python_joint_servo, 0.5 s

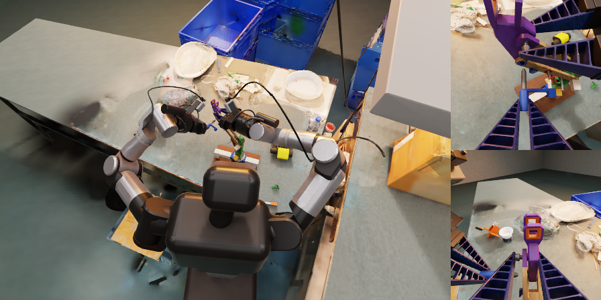R joints -124 -61 111 -108 -167 -12 -138, 525 61 328, 60 75 -28, 78 -62 1, 33. L joints -60 58 -15 -110 78 83 70, 470 104 283, 48 -52 -71, -61 -77 15, 14. Camera -172 -22 1221, 49 3 -87, 8 -100 1
right.servo_j([-2.169, -1.073, 1.942, -1.877, -2.917, -0.203, -2.409])
right.gripper.move(0.033)
left.servo_j([-1.042, 1.016, -0.262, -1.925, 1.366, 1.456, 1.225])
left.gripper.move(0.014)

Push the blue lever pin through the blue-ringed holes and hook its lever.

right.gripper.move(0.000)
left.servo_j([-1.058, 1.003, -0.274, -1.900, 1.357, 1.455, 1.236])
left.gripper.move(0.000)
